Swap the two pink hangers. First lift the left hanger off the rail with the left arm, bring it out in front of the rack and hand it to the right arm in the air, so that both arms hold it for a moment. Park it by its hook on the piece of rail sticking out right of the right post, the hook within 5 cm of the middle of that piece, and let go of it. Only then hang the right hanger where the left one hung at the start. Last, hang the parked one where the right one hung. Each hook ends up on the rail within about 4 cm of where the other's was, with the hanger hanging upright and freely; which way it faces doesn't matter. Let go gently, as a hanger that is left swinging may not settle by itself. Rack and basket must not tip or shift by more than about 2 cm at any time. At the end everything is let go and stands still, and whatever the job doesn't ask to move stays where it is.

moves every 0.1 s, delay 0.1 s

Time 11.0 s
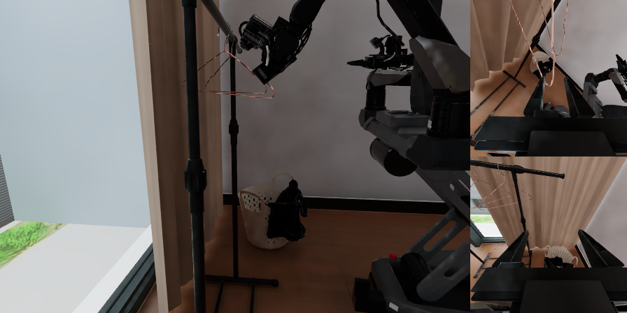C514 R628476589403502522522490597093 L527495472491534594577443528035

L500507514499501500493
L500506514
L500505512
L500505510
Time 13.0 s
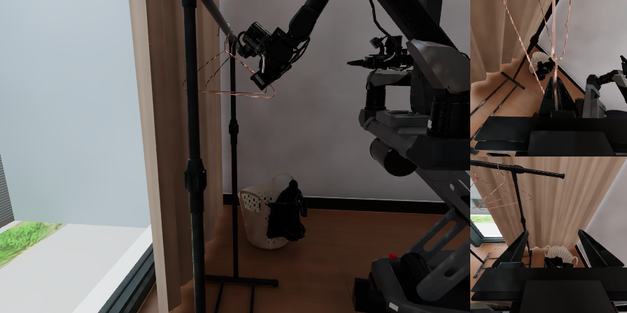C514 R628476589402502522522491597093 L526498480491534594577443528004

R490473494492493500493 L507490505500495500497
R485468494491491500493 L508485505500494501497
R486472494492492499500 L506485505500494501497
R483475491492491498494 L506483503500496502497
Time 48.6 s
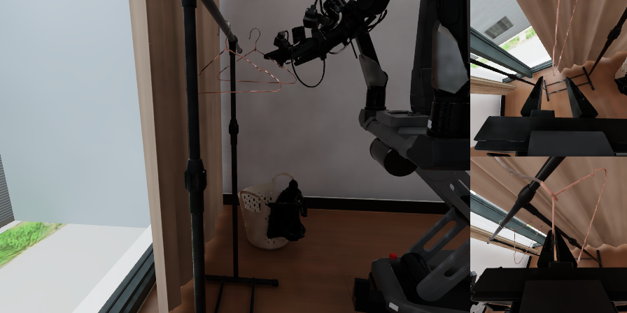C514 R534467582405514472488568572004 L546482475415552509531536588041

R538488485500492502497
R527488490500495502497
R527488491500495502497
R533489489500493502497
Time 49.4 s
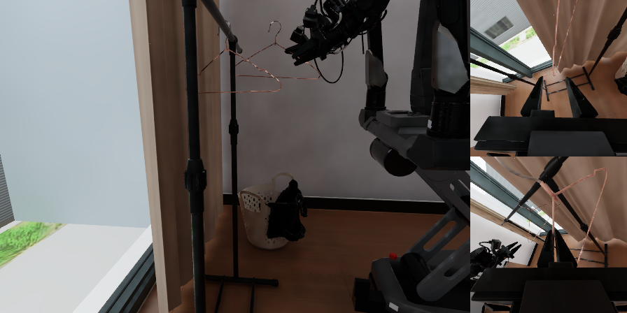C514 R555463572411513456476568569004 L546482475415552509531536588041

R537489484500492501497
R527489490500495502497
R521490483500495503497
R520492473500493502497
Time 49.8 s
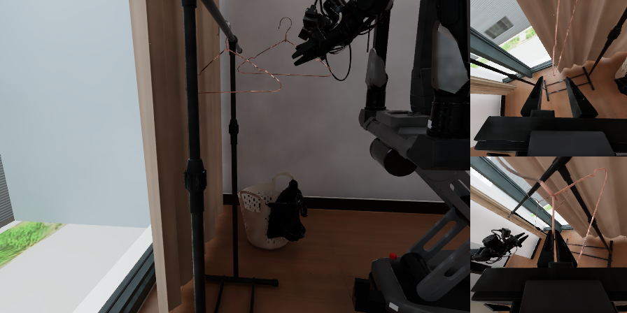C514 R566461568415513449470568567004 L546482475415552509531536588041

R523493465500492501497
R516493477500495501497
R508494475500495501497
R502496468500496501497
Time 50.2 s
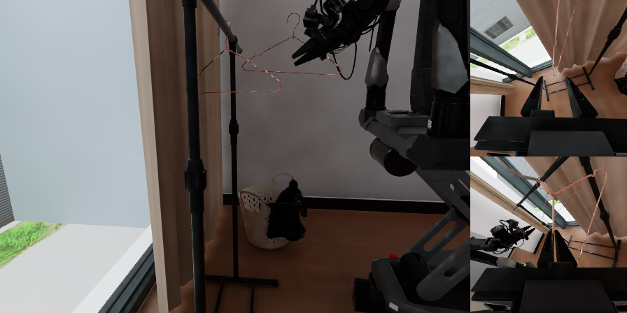C514 R572459558419513442465568564004 L546482475415552509531536588041

R502498460500494501497
R501497471499495501497
R492498475
R483500473500501501497
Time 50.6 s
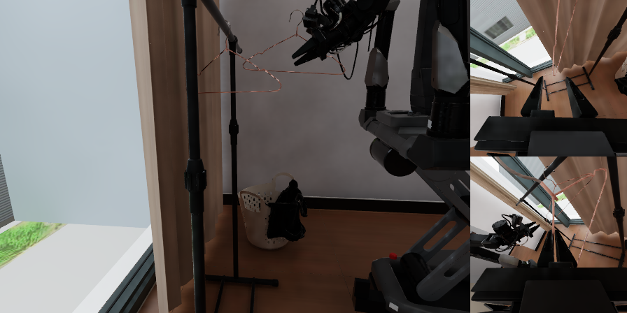C514 R571459545422513439462568563004 L546482475415552509531536588041

R479501466
R486502476
R480503485499502500497
R470504490499506500497
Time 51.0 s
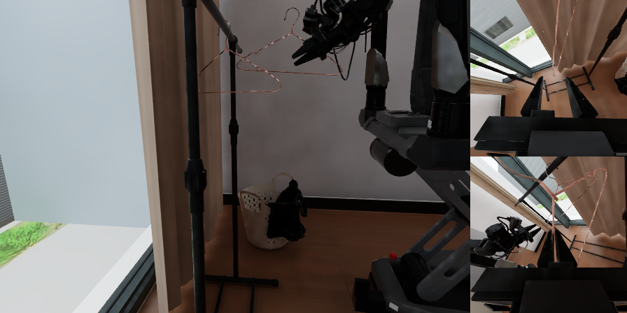C514 R565460537421514440462567564004 L546482475415552509531536588041

R463504487499506500497
R474505491499504500497
R473506493499505500497
R468506495499507500497
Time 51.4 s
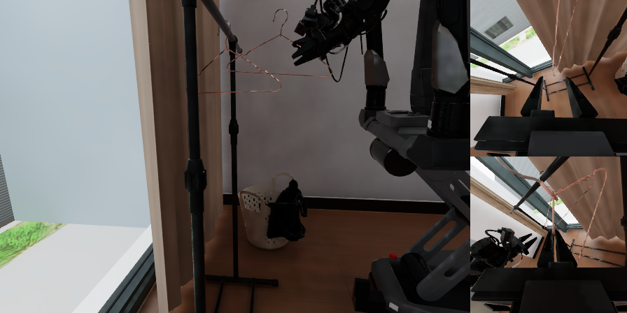C514 R553462533416513447469568567004 L546482475415552509531536588041

R461505494499508500497
R473505495500505499497
R473505494500505499497
R468505495499507500497
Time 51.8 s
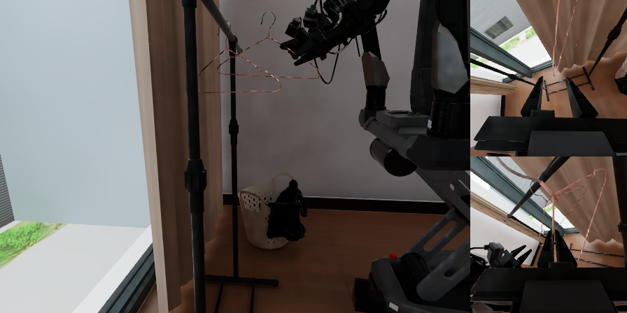C514 R541464531412514455475568569004 L546482475415552509531536588041

R463504494499508501497
R473507495500505500497
R477506495500504499497
R479504497499505500497
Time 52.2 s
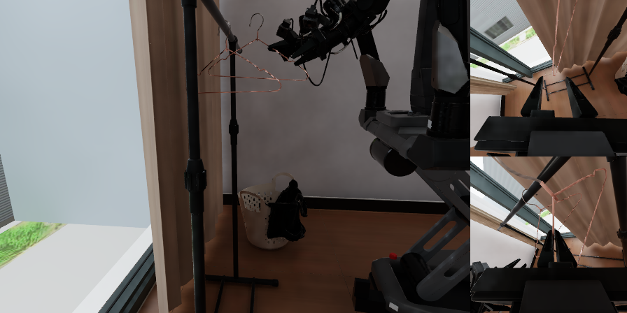C514 R531466530409514462481568571004 L546482475415552509531536588041

R480500496499504501497
R484502497499503500497
R487501498
R490500498500502500497
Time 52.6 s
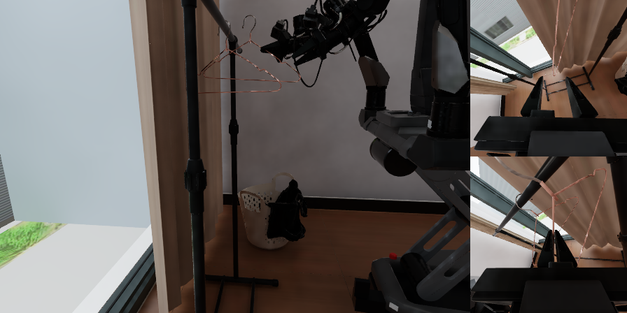C514 R524467529407514467485568572004 L546482475415552509531536588041

R494499499
R494498499499501501497
R493498500499502501497
R492499500
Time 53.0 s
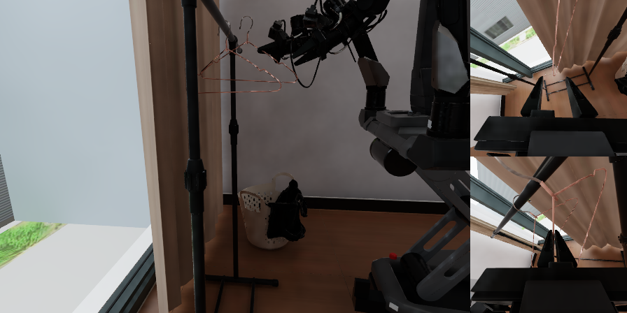C514 R522467528406514469486568572004 L546482475415552509531536588041

R492499499
R495498499
R498498500
R500497501
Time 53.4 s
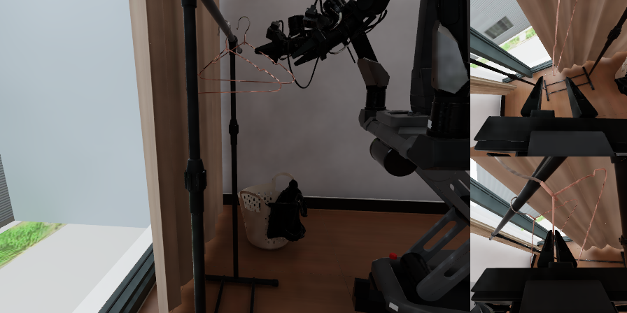C514 R519468528406514470487568572004 L546482475415552509531536588041

R500496501
R500497501
R500497501
R500496501
R500497501
R500497501
R500496501
R500496501
R500497501
R500497501
R495496503499501501497
R490496505
R483496509
R479497512
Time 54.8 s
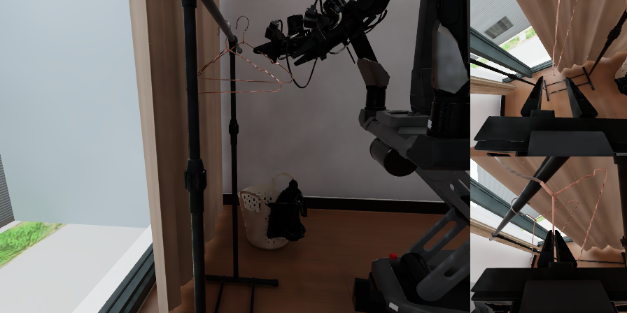C514 R518467527406514470487568572004 L546482474415552509531536588041

R479502514
R482506512
R487512508
R489514507
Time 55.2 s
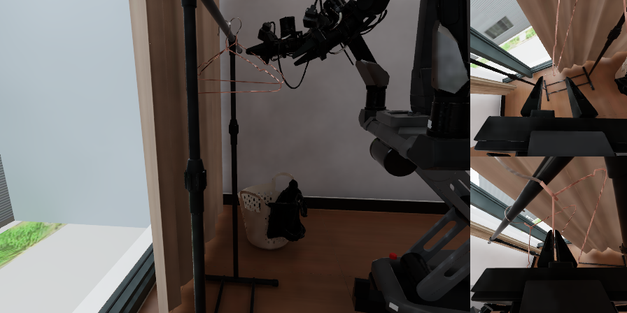C514 R511469531405513470487568572004 L546482474415552509531536588041

R491515506499502500497
R492512505
R494509504
R495505504499504501497
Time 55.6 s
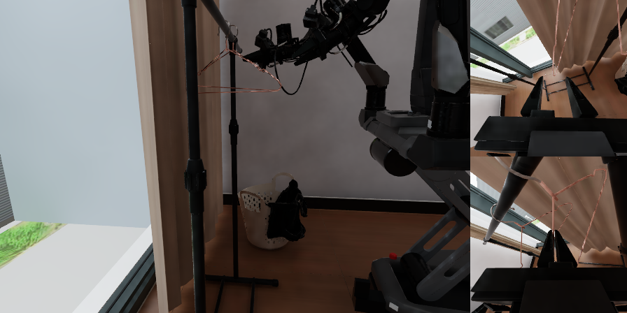C514 R508475532405514471488568572004 L546482474415552509531536588041

R495503504499506502497
R495502501499506502497
R496503500499505501497
R497503498500504501497
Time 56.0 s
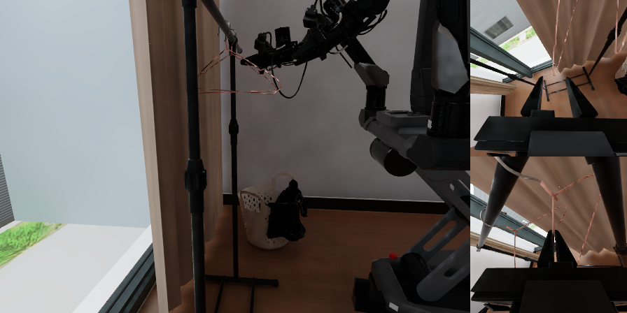C514 R506477534403514479494568573004 L546482474415552509531536588041

R497501498500504501497
R497499499
R499497499
R499497501
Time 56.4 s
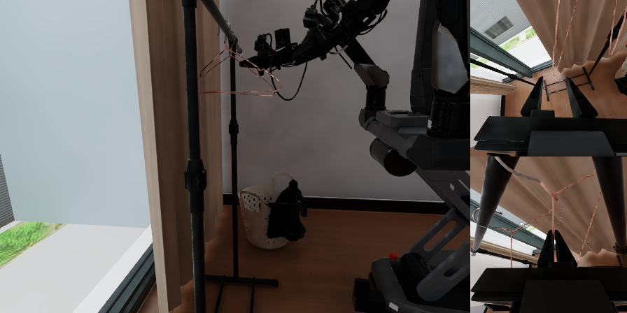C514 R505479533402514483497568573004 L546482474415552509531536588041

R500497501
R500497501
R500496501
R500496501
R500497501
R500497501
R500496501
R500497501
R500497501
R500497501
R500498501
R500499500
R500500499
R500502499
R500501499499500500514
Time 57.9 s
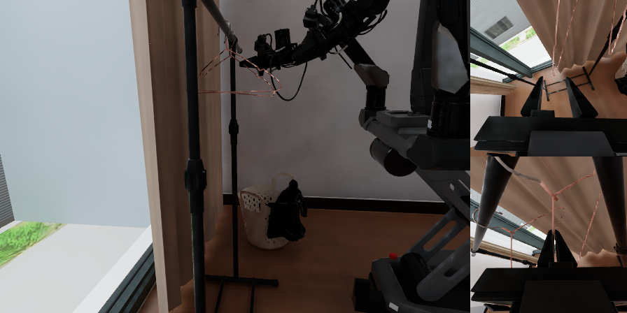C514 R505479533402513483496568573004 L546482474415552509531536588041

R500500500499500500507
hold
hold
hold
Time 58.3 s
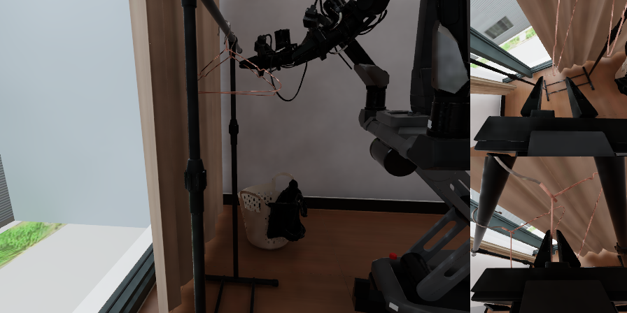C514 R505479533402513483496568573011 L546482474415552509531536588041

hold
hold
R500499500500500500518
R500499500500500500518
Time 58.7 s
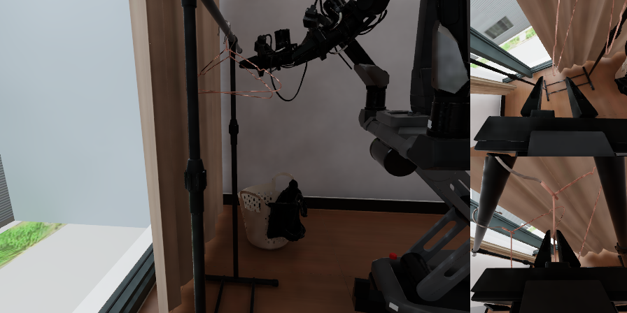C514 R505479533402513483496569573014 L546482474415552509531536588041

R500500500500500500511
hold
hold
hold
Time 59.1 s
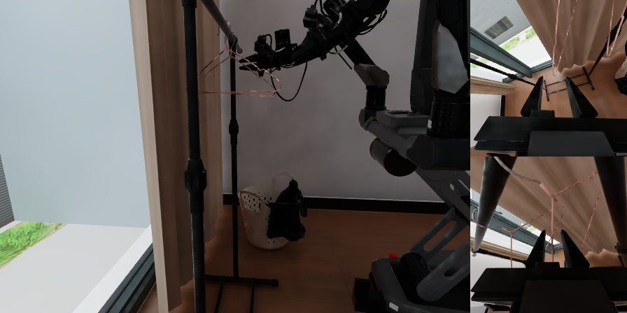C514 R505479533402513483496569573028 L546482474415552509531536588041

hold
R505499501
R510498502
R522497503500500500507
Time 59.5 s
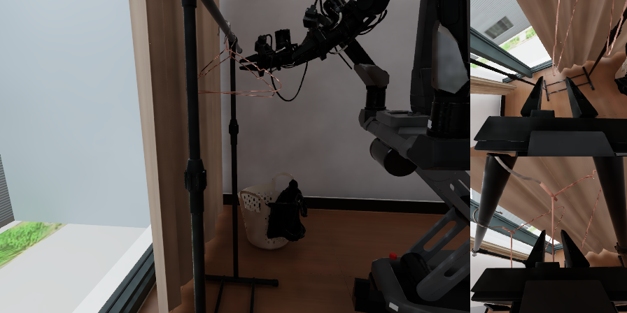C514 R506480533402513483496569573028 L546482474415552509531536588041

R529494504500500500508
R525493503500500500505
R521492503500500501506
R518493503500500501505
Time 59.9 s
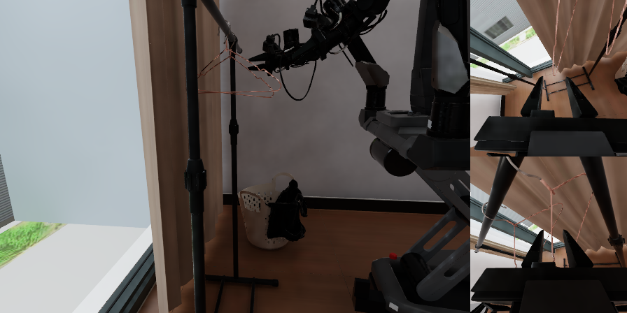C514 R514479534402513483496569573036 L546482474415552509531536588041

R517496503
R514496502
R512496502
R510497501
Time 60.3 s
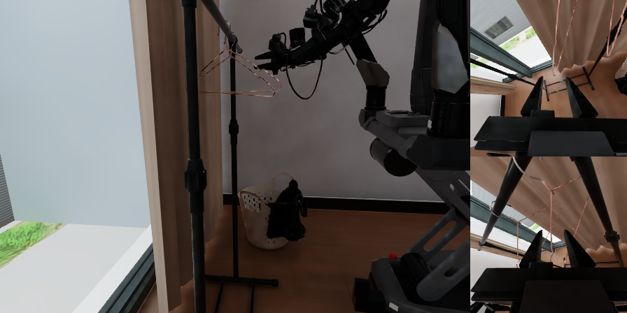C514 R520478535402513483496569573040 L546482474415552509531536588041

R509498501
R508498501
R508498501
R507497501
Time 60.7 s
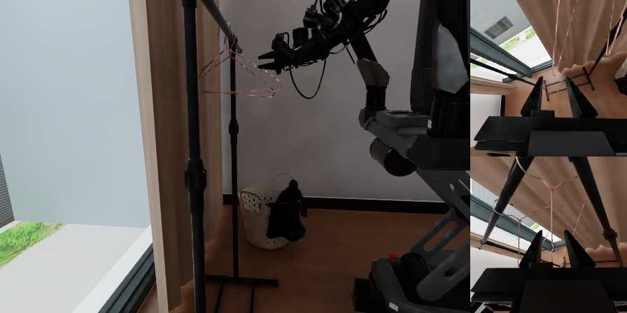C514 R523477536402513483496569573040 L546482474415552509531536588041

R505498501
R502498500
hold
hold
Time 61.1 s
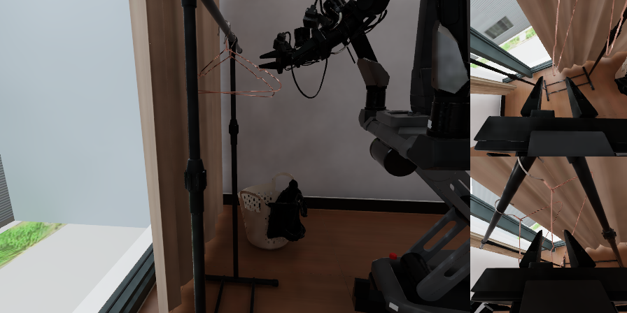C514 R524477536402513483496569573040 L546482474415552509531536588041

hold
hold
hold
hold
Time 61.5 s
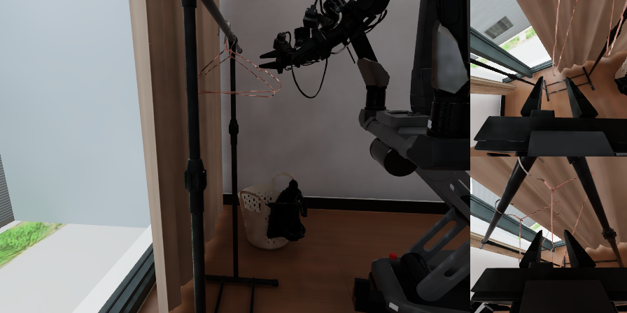C514 R524477536402513483496569573040 L546482474415552509531536588041

hold
hold
hold
hold
